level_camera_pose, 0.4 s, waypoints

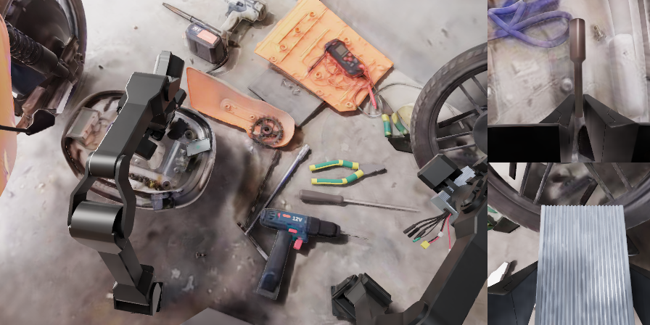R 441 670 174, 41 84 36, 66 0 -75, 60. L -225 754 364, -32 93 15, 41 -1 91, 5. Camera 853, -1 94 34, 100 1 0
R610668293541584536566500425060 L444688341468593515541499591005

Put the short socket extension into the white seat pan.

R610668293541584536566500425019 L444691341468593515540499592000
